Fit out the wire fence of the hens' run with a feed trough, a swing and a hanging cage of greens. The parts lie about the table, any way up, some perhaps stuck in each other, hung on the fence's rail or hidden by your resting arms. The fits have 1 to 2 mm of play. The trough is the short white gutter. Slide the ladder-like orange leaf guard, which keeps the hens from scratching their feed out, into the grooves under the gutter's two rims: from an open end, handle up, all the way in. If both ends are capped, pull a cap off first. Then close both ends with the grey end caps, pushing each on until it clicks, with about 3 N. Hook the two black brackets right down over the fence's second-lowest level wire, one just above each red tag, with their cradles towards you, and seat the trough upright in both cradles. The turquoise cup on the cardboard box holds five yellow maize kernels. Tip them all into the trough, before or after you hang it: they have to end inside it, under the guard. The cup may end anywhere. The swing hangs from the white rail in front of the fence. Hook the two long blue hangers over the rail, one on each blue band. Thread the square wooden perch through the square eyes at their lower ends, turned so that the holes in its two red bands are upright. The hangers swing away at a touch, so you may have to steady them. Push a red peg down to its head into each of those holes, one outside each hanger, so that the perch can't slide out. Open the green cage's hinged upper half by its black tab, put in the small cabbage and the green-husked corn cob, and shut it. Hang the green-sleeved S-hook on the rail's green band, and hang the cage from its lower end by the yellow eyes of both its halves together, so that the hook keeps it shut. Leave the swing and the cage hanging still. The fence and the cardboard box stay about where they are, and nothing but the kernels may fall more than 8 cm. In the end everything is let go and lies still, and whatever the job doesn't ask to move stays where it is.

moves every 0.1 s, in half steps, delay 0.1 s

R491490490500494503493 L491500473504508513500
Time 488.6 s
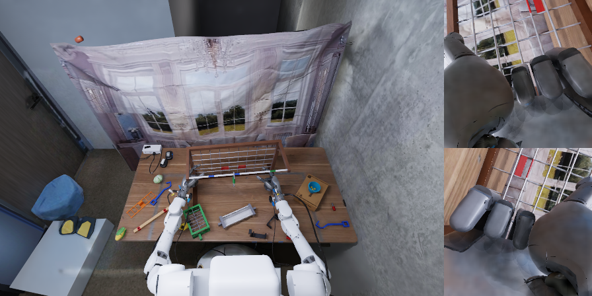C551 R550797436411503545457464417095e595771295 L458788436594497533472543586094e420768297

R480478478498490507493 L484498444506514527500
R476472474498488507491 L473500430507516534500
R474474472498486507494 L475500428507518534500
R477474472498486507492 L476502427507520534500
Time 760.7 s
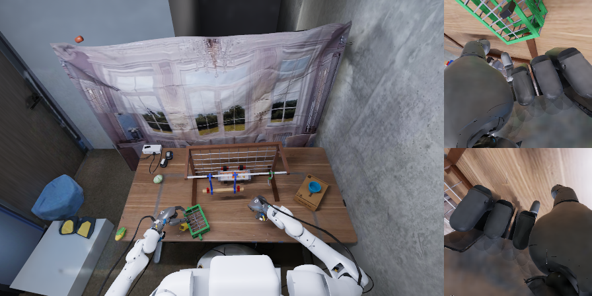C551 R538803375520598506543497410028e621752287 L437800369554584510463513592025e391734241

R503480506504500496500 L497504494497498503500
R505482506504502496500 L497504494497498503500
R503482506506502497500 L497500494
R503484503504500496500 L497500494498500504500
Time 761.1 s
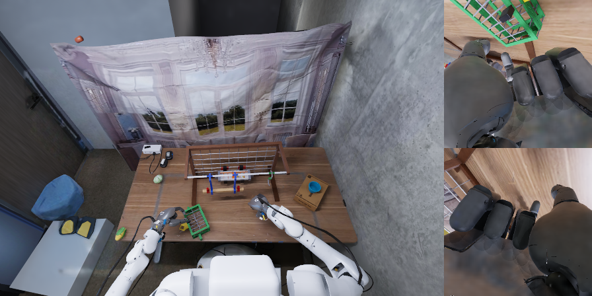C551 R539800376522597509542499409028e621752288 L437801368553585509462514592025e391733240

R503488503 L497502494
R501492504
R503496503
hold
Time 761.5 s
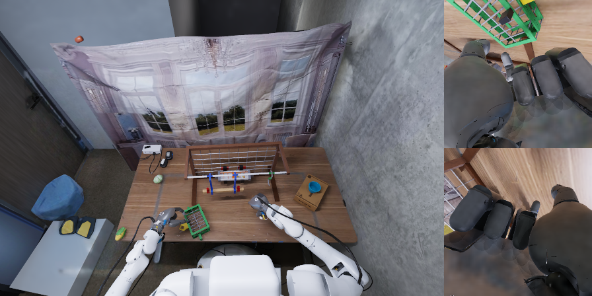C551 R539798377524597510542500409028e621752288 L436801367551585508462514591025e391733240

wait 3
L500530500
L500560500
L501562499
L508550500
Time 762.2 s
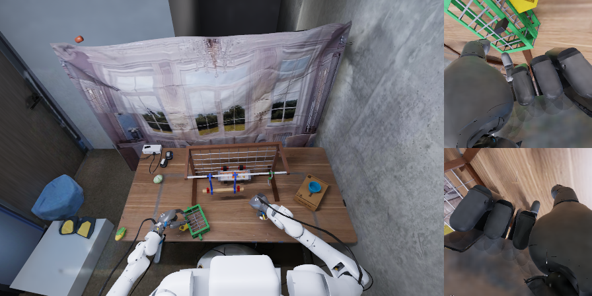C551 R539798377524597510542499409028e621752288 L436808366551586509462514591025e392735241

L513544505
L511528503
L511518503
L511516506
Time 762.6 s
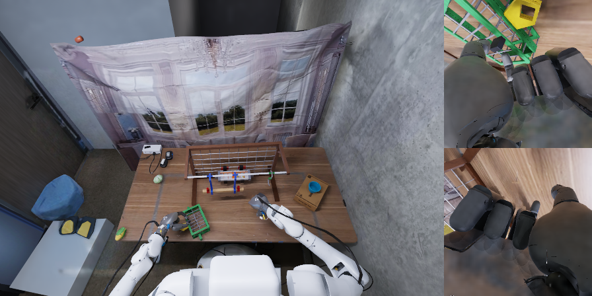C551 R539798377524597511542499409028e621752288 L438815367551586508462514591025e392738244

L508516503
L506510503
L503504503500500500474
L500500503500500500474
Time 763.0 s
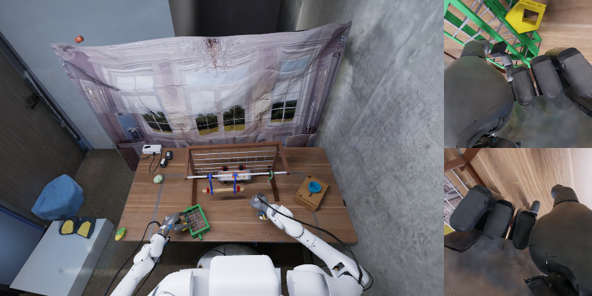C551 R539798377524597511542499409028e621752288 L439818367551585508462514591017e392739245

L499500501500500500494
L499500501500500500494
L499500501500500500494
L499474501
L499450501
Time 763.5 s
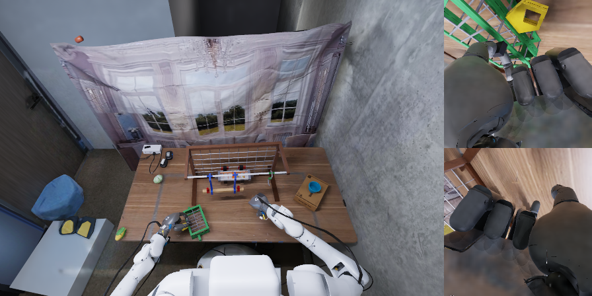C551 R539798377524597511542499409028e621752288 L439817367551585508462514591009e392739245

L503458503
L501482501
hold
hold
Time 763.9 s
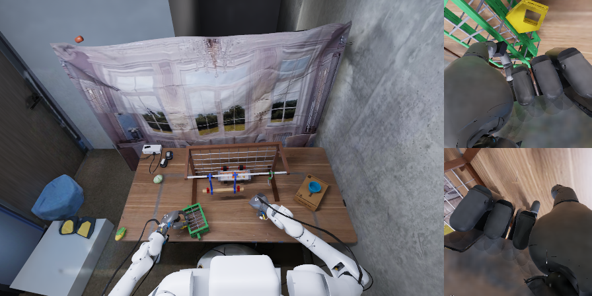C551 R539798377524597511542499409028e621752288 L439812367551586508462514591008e392737244

hold
L529490505
L558480512
L573472517
L574474519
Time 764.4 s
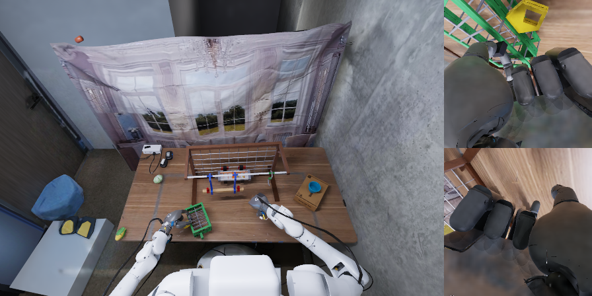C551 R539798377524597511542499409028e621752288 L445810368551586508461515591008e392738245

L576478520
L576480520
L577484522
L577488522
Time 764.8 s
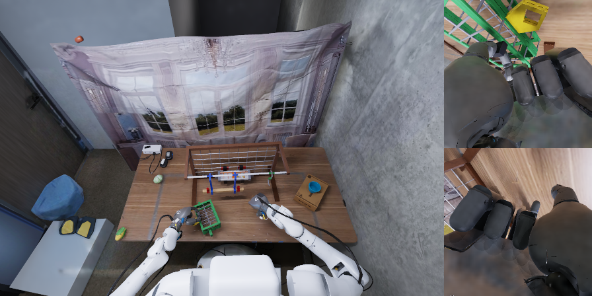C551 R539798377524597511542499409028e621752288 L459807372551586508461515591008e392742251

L578490520
L578492520
L580496522
L580496522503500497494
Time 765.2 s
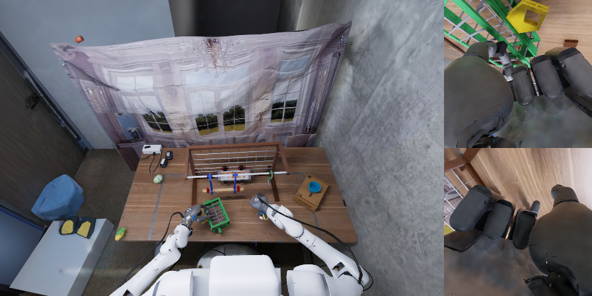C551 R539798377524597511542499409028e621752288 L472808375550586508461514591008e395750258

L581500520
L581506518
L574508516
L549504512
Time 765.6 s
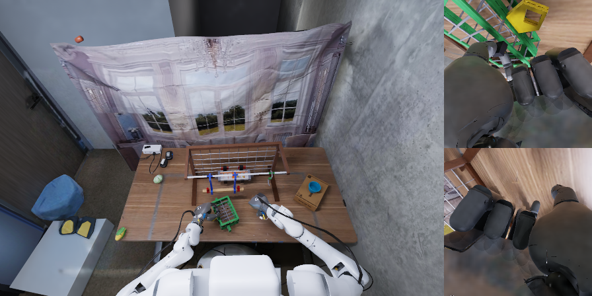C551 R539798377524597511542499409028e621752288 L486809379550586509461514591008e402759266

L539504510
L535508511
L535510509
L531508507
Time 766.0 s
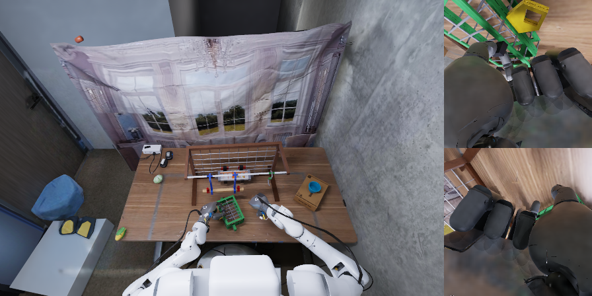C551 R539798377524597511542499409028e621752288 L493811380551586509461514591008e407764270

L524506508
L520504506
L517502506
L517502506
